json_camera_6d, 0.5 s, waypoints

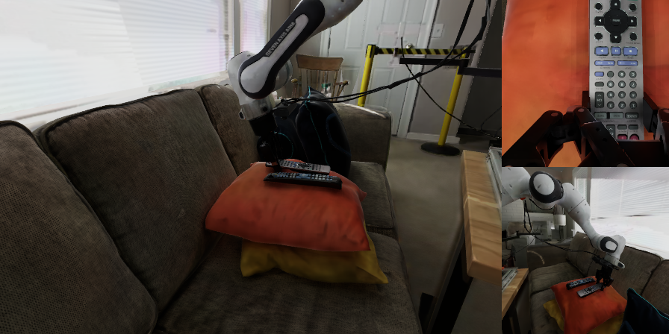R 90 -5 910, 37 89 25, -30 37 -88, 50. Camera 570, 1 -92 -40
{"arm": {"position": [0.090, -0.005, 0.910], "rotation": [0.879, -0.254, -0.404, -0.296, 0.374, -0.879], "gripper": 0.050}}

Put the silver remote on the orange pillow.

{"arm": {"position": [0.088, -0.003, 0.911], "rotation": [0.880, -0.248, -0.404, -0.296, 0.379, -0.877], "gripper": 0.076}}
